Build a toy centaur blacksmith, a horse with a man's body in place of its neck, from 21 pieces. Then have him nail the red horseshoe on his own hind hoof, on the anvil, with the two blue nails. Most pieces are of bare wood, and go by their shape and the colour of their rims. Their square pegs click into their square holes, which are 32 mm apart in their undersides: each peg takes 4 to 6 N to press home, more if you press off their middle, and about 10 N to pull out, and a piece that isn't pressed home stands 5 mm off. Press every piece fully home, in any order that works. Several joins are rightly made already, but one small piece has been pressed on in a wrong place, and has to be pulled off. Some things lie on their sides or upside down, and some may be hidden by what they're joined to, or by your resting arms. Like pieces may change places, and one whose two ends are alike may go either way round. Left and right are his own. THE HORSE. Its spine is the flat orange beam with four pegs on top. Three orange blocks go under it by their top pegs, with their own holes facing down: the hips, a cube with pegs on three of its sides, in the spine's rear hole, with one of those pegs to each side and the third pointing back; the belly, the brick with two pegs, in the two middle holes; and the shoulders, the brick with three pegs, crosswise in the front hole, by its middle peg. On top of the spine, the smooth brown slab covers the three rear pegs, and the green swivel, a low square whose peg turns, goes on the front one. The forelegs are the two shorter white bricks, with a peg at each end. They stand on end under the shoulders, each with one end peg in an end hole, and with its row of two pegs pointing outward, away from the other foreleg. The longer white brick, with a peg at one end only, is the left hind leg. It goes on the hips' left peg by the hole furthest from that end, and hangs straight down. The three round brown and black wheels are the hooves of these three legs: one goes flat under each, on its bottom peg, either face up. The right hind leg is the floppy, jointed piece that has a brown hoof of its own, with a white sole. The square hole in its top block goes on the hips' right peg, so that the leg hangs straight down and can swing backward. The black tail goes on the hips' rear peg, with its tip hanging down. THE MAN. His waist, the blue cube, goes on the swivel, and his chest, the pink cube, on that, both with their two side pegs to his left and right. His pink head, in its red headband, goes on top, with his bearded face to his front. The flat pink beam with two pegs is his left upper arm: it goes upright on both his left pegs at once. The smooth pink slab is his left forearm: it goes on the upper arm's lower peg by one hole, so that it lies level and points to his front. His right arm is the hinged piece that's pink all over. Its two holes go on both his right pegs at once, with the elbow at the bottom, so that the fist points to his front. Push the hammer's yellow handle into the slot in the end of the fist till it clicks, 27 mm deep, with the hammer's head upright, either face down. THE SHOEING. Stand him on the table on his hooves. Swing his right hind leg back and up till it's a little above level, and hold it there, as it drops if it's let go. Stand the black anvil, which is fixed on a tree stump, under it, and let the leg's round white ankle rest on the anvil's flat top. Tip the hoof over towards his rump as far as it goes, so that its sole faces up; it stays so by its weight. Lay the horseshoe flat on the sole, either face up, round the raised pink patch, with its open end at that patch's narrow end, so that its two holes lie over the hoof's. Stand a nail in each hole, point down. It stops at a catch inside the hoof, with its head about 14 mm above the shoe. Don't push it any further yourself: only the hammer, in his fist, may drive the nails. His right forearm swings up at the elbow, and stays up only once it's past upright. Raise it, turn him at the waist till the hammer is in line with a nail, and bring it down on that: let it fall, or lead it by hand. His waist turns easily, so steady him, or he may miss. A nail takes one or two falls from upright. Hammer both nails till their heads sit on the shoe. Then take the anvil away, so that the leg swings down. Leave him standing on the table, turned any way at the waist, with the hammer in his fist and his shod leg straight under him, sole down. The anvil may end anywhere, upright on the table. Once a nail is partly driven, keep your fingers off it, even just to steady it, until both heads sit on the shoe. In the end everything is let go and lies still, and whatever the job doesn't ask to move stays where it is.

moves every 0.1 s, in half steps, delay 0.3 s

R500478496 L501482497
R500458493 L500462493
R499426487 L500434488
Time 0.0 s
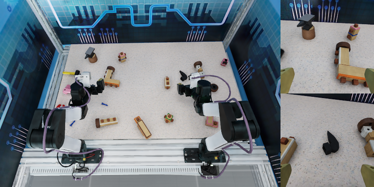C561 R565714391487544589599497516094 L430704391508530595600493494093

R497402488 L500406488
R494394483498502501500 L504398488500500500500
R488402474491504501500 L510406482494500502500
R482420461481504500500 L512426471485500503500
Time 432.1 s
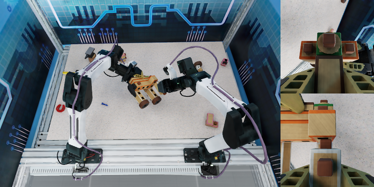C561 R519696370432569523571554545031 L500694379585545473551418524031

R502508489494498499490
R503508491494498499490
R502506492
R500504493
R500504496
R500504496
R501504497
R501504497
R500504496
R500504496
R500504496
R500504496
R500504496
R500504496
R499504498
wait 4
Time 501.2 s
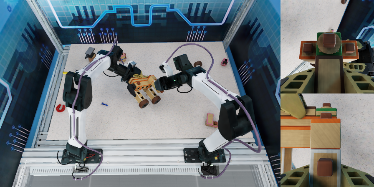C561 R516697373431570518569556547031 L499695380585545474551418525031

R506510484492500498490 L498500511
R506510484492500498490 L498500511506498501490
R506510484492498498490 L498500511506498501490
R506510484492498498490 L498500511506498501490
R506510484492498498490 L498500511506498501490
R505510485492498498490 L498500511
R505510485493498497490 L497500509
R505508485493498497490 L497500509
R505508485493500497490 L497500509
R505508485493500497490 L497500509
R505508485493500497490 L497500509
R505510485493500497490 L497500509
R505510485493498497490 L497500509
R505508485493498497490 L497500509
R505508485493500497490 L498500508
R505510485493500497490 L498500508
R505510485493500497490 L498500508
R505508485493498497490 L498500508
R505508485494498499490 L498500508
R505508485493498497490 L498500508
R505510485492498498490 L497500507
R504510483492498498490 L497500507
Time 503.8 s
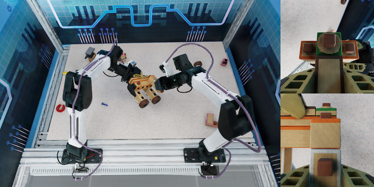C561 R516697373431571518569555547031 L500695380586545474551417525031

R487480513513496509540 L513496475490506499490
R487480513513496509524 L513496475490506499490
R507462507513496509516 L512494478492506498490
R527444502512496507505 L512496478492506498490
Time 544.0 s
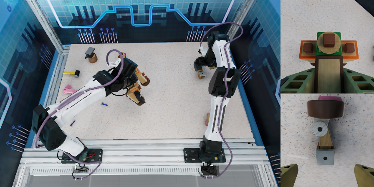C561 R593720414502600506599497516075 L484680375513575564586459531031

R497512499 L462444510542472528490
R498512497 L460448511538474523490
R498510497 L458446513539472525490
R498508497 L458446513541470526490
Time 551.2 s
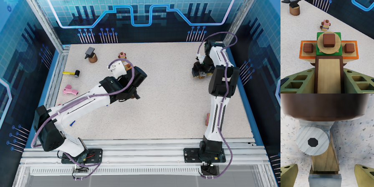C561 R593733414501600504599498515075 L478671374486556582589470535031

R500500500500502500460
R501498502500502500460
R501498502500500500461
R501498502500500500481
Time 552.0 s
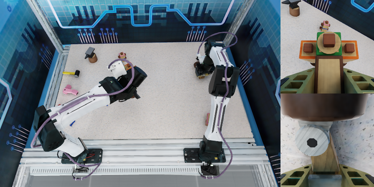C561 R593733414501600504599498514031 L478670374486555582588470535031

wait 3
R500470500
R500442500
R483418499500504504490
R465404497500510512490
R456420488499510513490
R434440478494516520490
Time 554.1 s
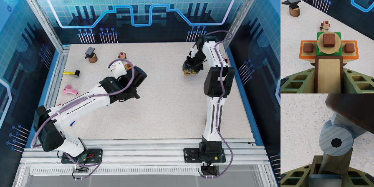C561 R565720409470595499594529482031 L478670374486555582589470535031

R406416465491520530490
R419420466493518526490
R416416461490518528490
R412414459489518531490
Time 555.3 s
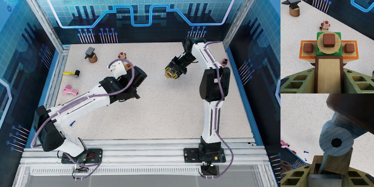C561 R534708395439579488570545444031 L478670374486555582589470535031

R426406448481512529490
R438416454486508526490
R434412449480508527490
R434408445475510528490
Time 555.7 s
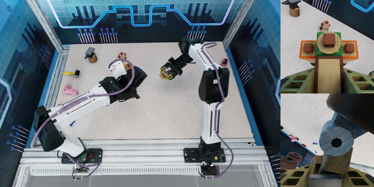C561 R526703389431571484560543433031 L478670374486555582589470535031

R445418452482508524490
R443410444478506526490
R441404441473506529490
R437400431466506529490
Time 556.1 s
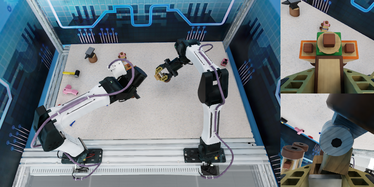C561 R518698383425562478552537423031 L478670374486555582589470535031

R438400428463506528490
R451408439473504524490
R457416447479502523490
R461426454484502520490
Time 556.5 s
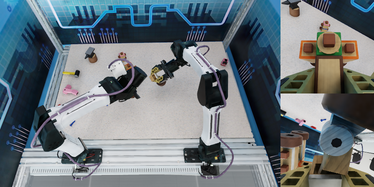C561 R510691376419552473546527415031 L478670374486555582589470535031

R461432454486500519490
R463434457490500518490
R471436466496498517490
R474442471501498516490
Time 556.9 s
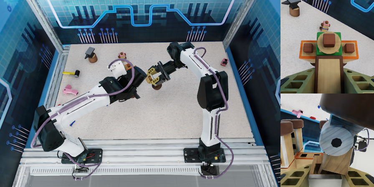C561 R505687370415543468542517411031 L478670374486555582589470535031

R476446473504498514490
R473450472506496513490
R472450471506496513490
R471452473507496515490
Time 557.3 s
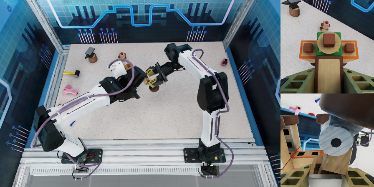C561 R502685368414540467540512409031 L478670374486555582589470535031

R476452473506496513490
R482448476509496513490
R486446478509496513490
R490446478509496513490
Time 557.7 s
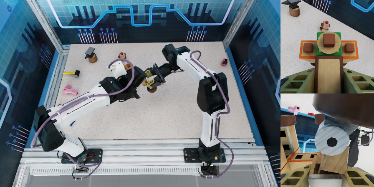C561 R499686367414539467540511409031 L478670374486555582589470535031

R490446478509496513490
R489446476509496513490
R489446476509496513490
R489446476509494513490
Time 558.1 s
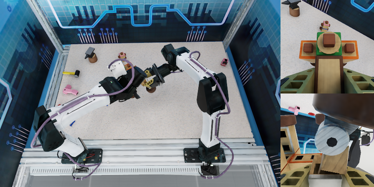C561 R498686367414539467540511409031 L478670374486555582589470535031

R489446476508494512490
R489446476508494512490
R489446476508494512490
R489446476508494512490
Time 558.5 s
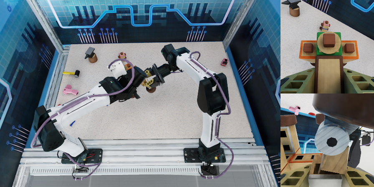C561 R498686367414539468539512409031 L478670374486555582589470535031

R489446476508494512490
R489446476508494512490
R491450479508494512490
R496462486505496508490
R500480493
R501490497
R501492497
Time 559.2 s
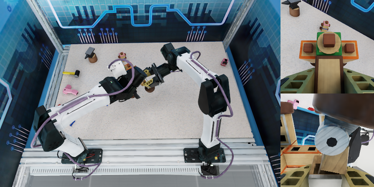C561 R497682365413537467541515410031 L478670374486555582589470535031

R501492497
R501492497
R501492497
R501492497
R501492497
R499492498
R500494500
R500496500
hold
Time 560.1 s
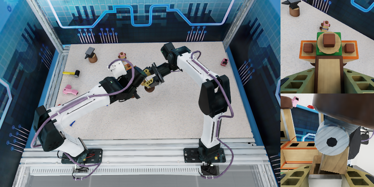C561 R497680364413536467541515410031 L478670374486555582589470535031

hold
R495498496
R491496494
R486496493
R484500494
R483506496
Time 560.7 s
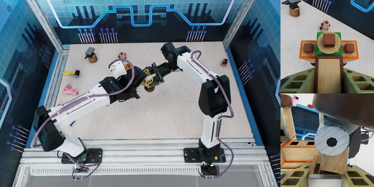C561 R497680364413536467541516410031 L478670374486555582589470535031

R486514500
R489518502
R493518504
R497516507
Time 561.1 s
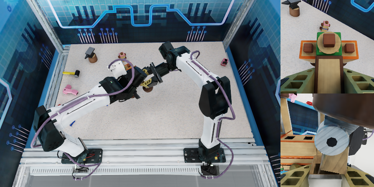C561 R495678362413535466542518411031 L478670374486555582589470535031

R499516506
R498516504
R498516504
R498516504
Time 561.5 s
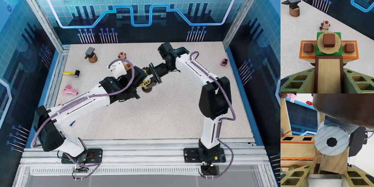C561 R494678361413535466542517411031 L478670374486555582589470535031

R498516504
R498516504
R499514503
R499512503
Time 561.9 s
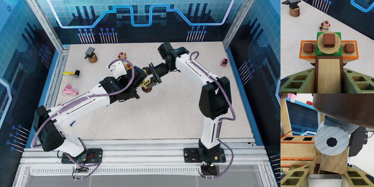C561 R494678362413535466542517411031 L478670374486555582589470535031

R499512503
R499510503
R499510503
R499510503
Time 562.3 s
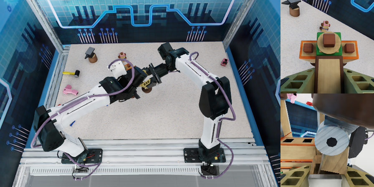C561 R494679362413535466542517411031 L478670374486555582589470535031

R499510503
R499510503
R499510503
R499506503
R499504503
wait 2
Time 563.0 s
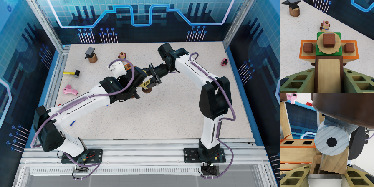C561 R493679362413535466541516410031 L478670374486555582589470535031

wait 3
R500504500
R500506500
R500506500
R500506500
hold
hold
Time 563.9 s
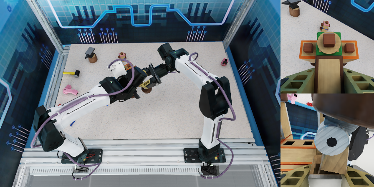C561 R493680362413535466541516410031 L478670374486555582589470535031

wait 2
R494504499
R489504498
R485506495
R485504495
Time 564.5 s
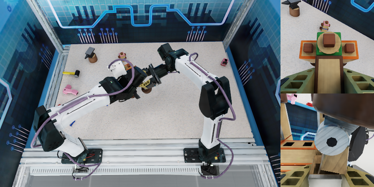C561 R493680362413535466541516410031 L478670374486555582589470535031

R490502499
R491500501
R493500500
R493500500
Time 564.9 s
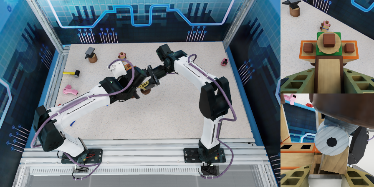C561 R492681361413536467541516410031 L478671374486555582589470535031

R494500499
R494500499
R494500499
R494502499
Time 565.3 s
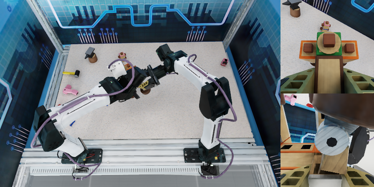C561 R492681361413536467540515410031 L478671374485555582589470535031

R494500499
R494500499
R494500499
R494500499
R494500499
R494500499
R494500499
R494500499
R496500500 L504498502
L504498502
L504498502
L504498502
